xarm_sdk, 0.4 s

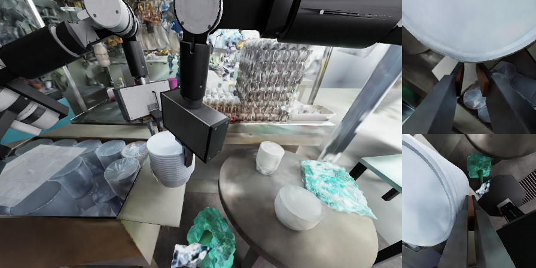R 379 31 197, 11 10 -99, -71 -68 -15, 0. L 488 135 197, -11 -11 -99, -69 72 0, 17. Base. Camera 128 -2 450, 83 0 -55, 0 -100 0
right.set_servo_cartesian([379.3, 30.9, 197.2, -171.1, -0.2, -46.2])
right.set_gripper_position(0)
left.set_servo_cartesian([488.5, 135.1, 197.0, 179.9, -8.9, -136.3])
left.set_gripper_position(194)
base.move(0.0, 0.0, 0.0)

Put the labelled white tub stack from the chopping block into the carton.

left.set_servo_cartesian([488.7, 135.1, 196.8, 179.9, -8.9, -136.3])
left.set_gripper_position(179)
base.move(2.7, 19.7, 0.0)
